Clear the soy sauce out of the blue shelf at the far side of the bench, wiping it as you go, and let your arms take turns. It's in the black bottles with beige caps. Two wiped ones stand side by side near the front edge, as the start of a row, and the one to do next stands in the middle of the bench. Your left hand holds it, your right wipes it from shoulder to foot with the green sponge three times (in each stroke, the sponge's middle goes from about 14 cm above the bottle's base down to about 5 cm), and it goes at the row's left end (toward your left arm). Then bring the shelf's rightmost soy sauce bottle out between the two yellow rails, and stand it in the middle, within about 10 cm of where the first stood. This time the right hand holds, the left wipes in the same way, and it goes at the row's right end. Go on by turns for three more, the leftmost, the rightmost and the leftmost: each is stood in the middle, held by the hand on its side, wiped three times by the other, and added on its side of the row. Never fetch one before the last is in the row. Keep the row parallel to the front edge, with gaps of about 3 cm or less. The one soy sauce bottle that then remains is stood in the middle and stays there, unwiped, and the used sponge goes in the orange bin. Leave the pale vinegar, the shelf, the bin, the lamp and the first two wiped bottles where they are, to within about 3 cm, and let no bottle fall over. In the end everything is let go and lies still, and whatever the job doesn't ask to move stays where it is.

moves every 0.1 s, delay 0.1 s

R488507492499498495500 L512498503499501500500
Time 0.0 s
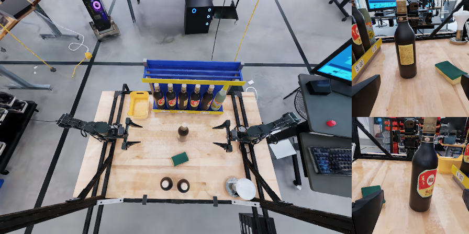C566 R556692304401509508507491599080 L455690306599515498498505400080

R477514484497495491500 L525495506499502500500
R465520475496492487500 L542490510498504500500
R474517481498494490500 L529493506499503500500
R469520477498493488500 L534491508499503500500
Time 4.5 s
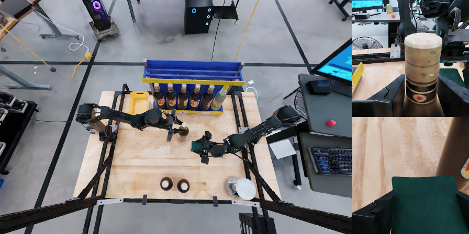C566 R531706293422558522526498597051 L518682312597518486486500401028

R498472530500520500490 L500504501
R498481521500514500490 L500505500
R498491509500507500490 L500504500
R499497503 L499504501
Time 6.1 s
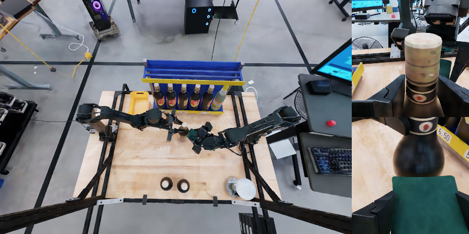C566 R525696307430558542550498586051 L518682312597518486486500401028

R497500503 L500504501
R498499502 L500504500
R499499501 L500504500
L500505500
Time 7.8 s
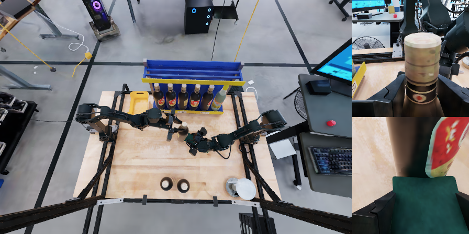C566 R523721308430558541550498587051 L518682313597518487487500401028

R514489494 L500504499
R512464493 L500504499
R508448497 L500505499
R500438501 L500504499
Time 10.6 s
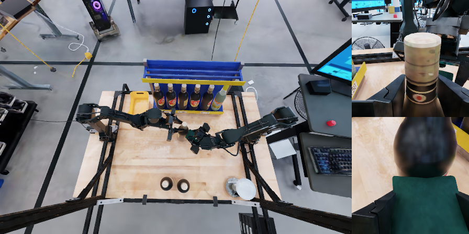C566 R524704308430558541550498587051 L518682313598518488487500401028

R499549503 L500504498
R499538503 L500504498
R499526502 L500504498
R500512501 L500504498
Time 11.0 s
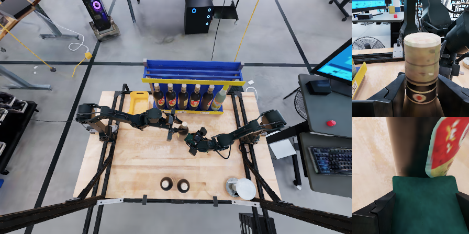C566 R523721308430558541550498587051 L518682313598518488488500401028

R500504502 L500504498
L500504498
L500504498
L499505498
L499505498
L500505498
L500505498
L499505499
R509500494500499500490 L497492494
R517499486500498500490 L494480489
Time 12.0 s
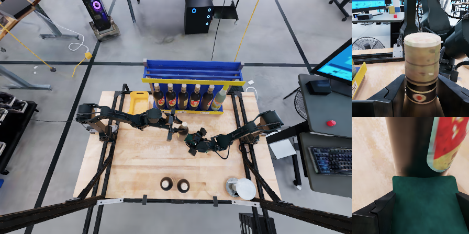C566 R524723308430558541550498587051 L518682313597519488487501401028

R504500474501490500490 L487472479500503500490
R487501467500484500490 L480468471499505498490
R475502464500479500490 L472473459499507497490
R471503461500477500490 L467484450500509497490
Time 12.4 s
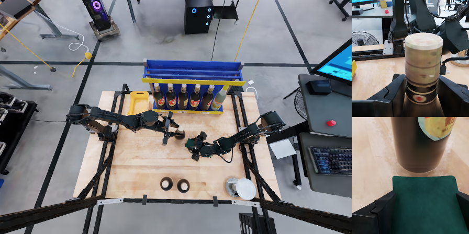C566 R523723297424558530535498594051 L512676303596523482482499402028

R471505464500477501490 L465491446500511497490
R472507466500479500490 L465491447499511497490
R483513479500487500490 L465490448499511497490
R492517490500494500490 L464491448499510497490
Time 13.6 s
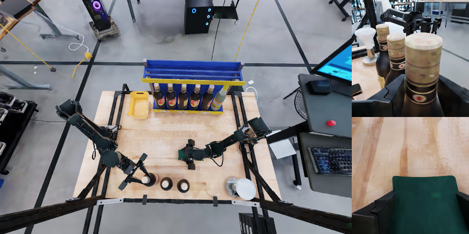C566 R510730282419558504504499600051 L472676244581519445444501417028

L506512492499500499490
L503512496
L501511499500500500490
L500511500
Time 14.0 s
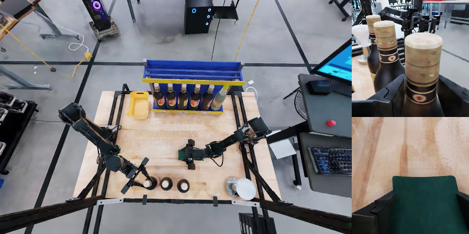C566 R510730282419558504504499600051 L473681241582517445444501417028

L500509500
L500506500
L499505499
L499505499
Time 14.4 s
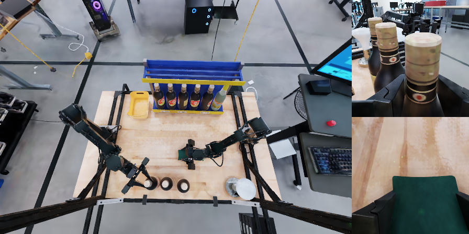C566 R510730282419558504504499600051 L474681241583515446445501417028

L499505500
L499505500
L499506500
L499506500
R501499500500500500518 L498502500501501502540
R501498500500500500518 L498499501501501502540
R509486501500500500515 L486498508501501501540
R515473501500501501500 L475494516500500499526
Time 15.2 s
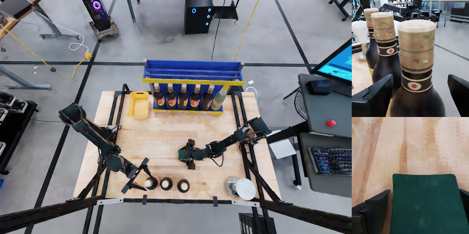C566 R511730282419559504504499600065 L473684241581520445444501417054

R523459514501508505500 L470499525501499500512
R527452528501515508500 L472501529501498501505
R530449542502522511500 L496507534503494505500
R530448548503526513500 L519512537504490508500
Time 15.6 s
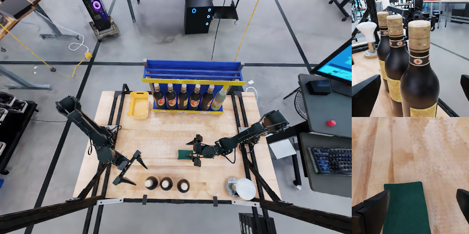C566 R519715287416554512513498599067 L462681250582519446445502417080

R530449551505527513500 L540517541505486510500
R531451552506527513500 L548520540505485511500
R531454556507528512500 L553526538505485512500
R530456558508529512500 L553531534504485513500
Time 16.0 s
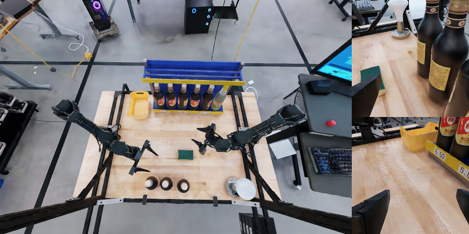C566 R532692310420534550552497585067 L478690267587535466463501407080

R530460561510528511500 L552537528503485513500
R529463562511528511500 L551540524503484513500
R525470556510525508500 L546539519502486512500
R522476550509522507500 L541535516502488511500
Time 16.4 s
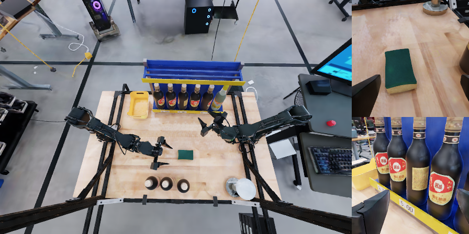C566 R544677334443514581581497558067 L499705278584552486483501401080

R516484536507515504500 L530526511501491508500
R511489525505511502500 L521518507500494505500
R505494511502505502500 L510509504500497502500
R502498504 L503503502
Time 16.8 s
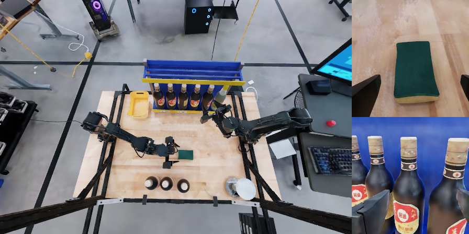C566 R549671346458505591591497542067 L509715282579561496494501400080

hold
hold
hold
R505500508500507500489 L511506500
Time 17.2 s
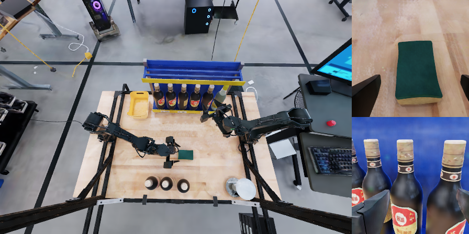C566 R550670347460504592592499540067 L510716282579561496495501400080

R508498515500513500489 L522514501500499500500
R511497521500518500493 L528518501
R513497524500520500500 L529519500
R511498530500518500500 L526517499
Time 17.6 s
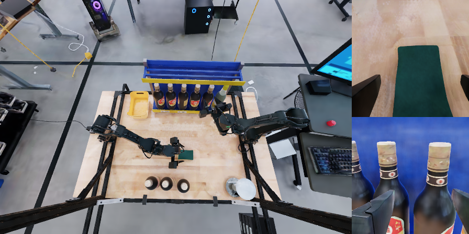C566 R553670354477504597597498523057 L518722283579561498496501400080

R507498535500514500500 L522516500
R502499530500507500500 L519513499
R500499524 L516511500
R499500512 L509506500
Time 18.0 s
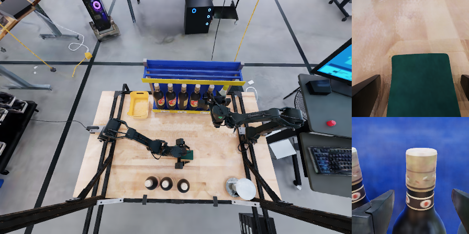C566 R555669366494504600600498506057 L526728282579562497496501400080

R500499504 L503502500
hold
hold
hold
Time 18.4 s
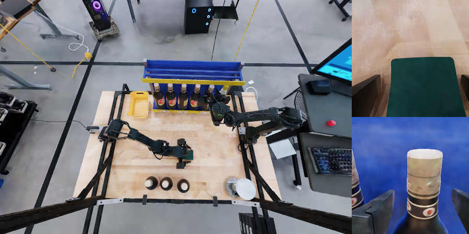C566 R555669368493504600600498507057 L528729283579562498496501400080

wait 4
R500500500500501500460 L500500500500499500460
R501500500500501500460 L500501501500499500460
R501500500500500500460 L500500500500500500460
R501501500500500500472 L500500500500500500460
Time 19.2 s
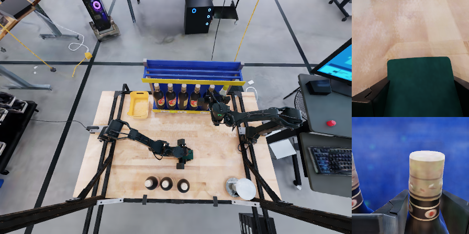C566 R555669368494504600600498506029 L528730282579561498496501400051

R500488500500500500472 L495489502500499500460
R500475501500500500472 L490477503500499500460
R499467496500499501490 L477473511500494500490
R499467490501497502490 L466474519500490500490
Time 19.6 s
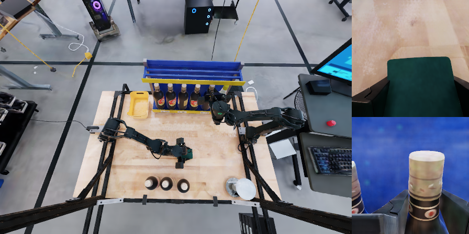C566 R555664368494504600600496507028 L525724283579561499497502400051

R496480471500491501490 L459476526500486500490
R494490455500486501490 L458476528500485500490
R489498444500481501490 L465470531500484500490
R485501442500479502490 L471465533500482500490
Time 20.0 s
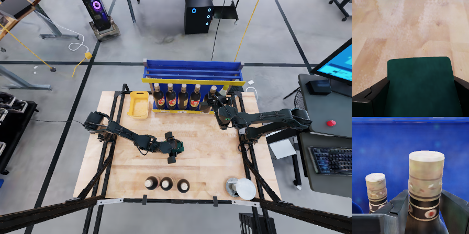C566 R553658354479504598598496521028 L511713294578561514516502401051

R470507448501475502490 L482463532500483500490
R458514454501473502490 L490465529500484500490
R451516458500472501490 L497473521500488500490
R449518459500472501490 L499480515500491499490
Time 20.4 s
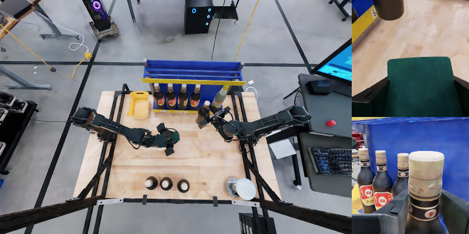C566 R540663334447503585585496553028 L505698306573561531537503407051

R452519463500474502490 L499491507500496500490
R456518466500476502490 L500496502
R470519476500484502490
R482522486500490501490
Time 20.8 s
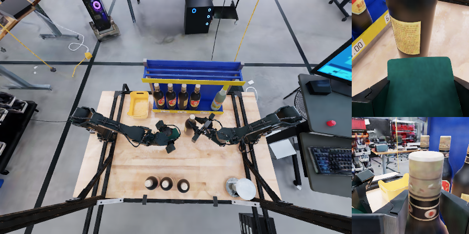C566 R521672320421504561561497579028 L504695308571561535542503409051

R493521495500496501490
R497520499
R499517500499500501490
R500513500
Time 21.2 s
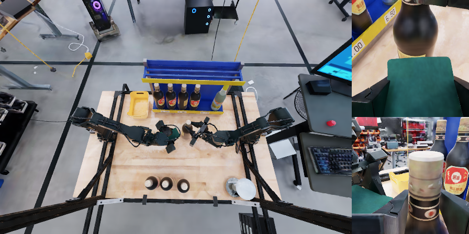C566 R518681318418504557557497582028 L505695308571561535542503409051

R500510500
R500507500
R501506500
R501506499
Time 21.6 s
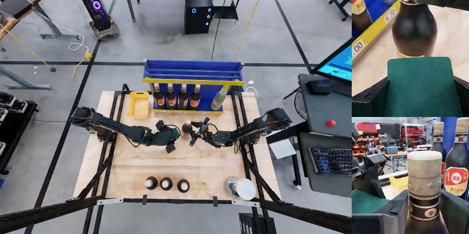C566 R518681318418501557557501582028 L505695308571561535542503409051

R500506500
R500506499
R501506499
R501506500
R500501499500496497527
R500496499499491496527
R500498499499489496523
R499498500499490498505
R499500499499481497500
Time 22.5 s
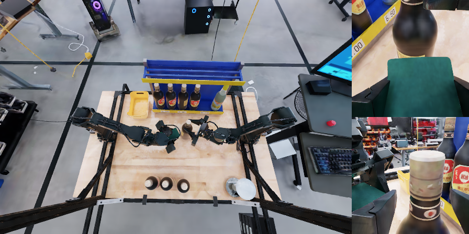C566 R518682318412506548548499588053 L505695308571561535542503409051

R498501498498471495500
R498502497499469494500
R499501496499471494500
R500500498500479496500
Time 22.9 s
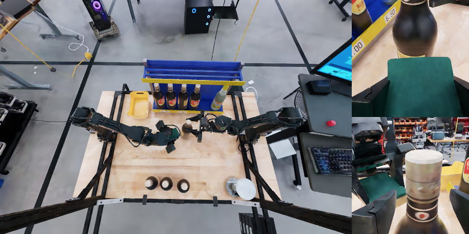C566 R517682318402514514514499599053 L505695308571561535542503409051

R500499498500485498500
R500499499500493499500
hold
hold
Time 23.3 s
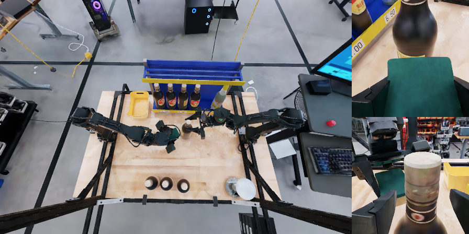C566 R517682317401517496496500600053 L505695308571561535542503409051

hold
hold
R500500500500500500460 L506501504
R500500500500500500460 L512501509
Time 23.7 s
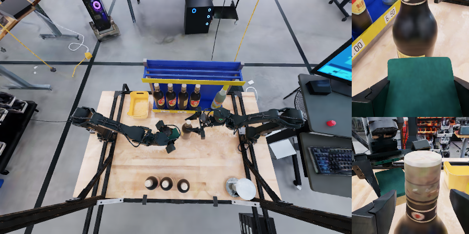C566 R517682317402517496496500600047 L505695308571561535542503410051

R500500500500500500460 L517502511
R500500500500500500473 L517501510
R500502500500500500473 L513501507
R500504500500500500473 L508501505
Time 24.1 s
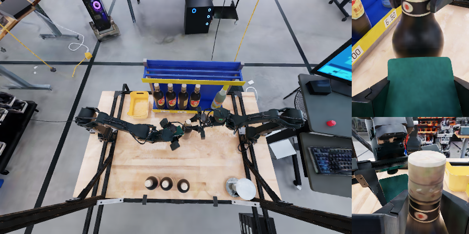C566 R517682317402517495495500600028 L511696312571561535543503410051

R500504501 L504500502
R500503501
R500503500
R500503500
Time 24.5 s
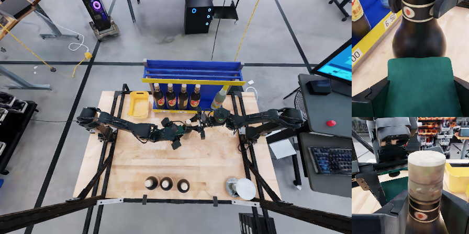C566 R517682317401516495495500600028 L512696313571561535542503410051

R500503500
R500503501
R500503501
R500502500
R500502500
R500503500
R500503501 L501507499
R500503501 L501516500
R500503500 L502532501
R500503500 L503544502
R500503500 L502550501
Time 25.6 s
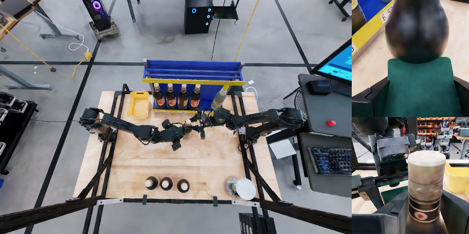C566 R517682317401516496496500600028 L512704313572561535542502409051

R500503500 L502549502
R500503500 L501538502
R500503500 L501526502
R500502499 L494504497
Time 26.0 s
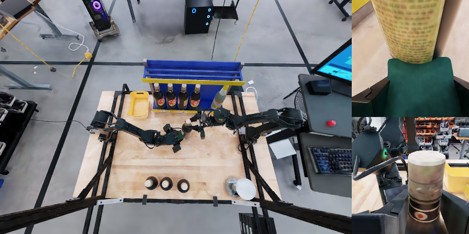C566 R517682317401516496496499600028 L513722313571561535542502409051

R500503500 L486489493
R501503500 L487464494
R501503500 L491448497
R501503500 L499438501
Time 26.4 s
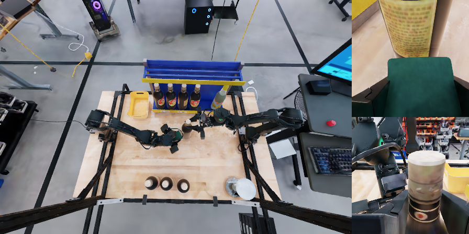C566 R517682317401516496496499600028 L509714311571561535542503409051

R500503500 L504438502
R500503500 L509464504
R500502500 L510491505
R500503500 L507512504
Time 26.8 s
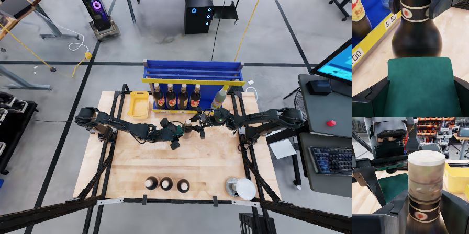C566 R517682317401516496496499600028 L511695313571561535543502410051

R500502500 L504517502
R500503500 L502531501
R501503500 L503544501
R500503500 L503549501
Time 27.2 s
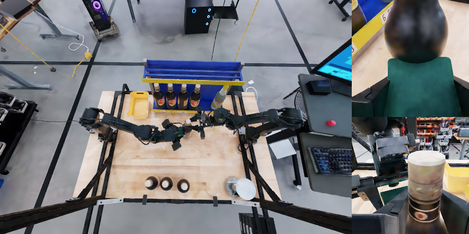C566 R517682317401516496496499600028 L513704313571561535542502409051

R500503499 L502549501
R500503499 L501538501
R500503500 L501527501
R500503500 L493504498
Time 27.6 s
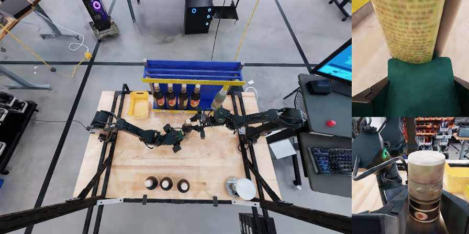C566 R517682317401516496496499600028 L513722313571561535542502409051

R500502500 L485488493
R501503499 L486464494
R501503499 L491448496
R500503500 L500438501
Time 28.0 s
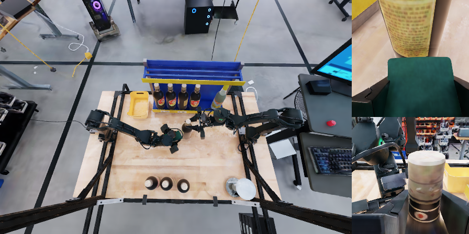C566 R517682317401516496496499600028 L509717311571561535542503409051

R500503500 L505438503
R501503500 L509465504
R501503500 L510491505
R500503499 L507512504
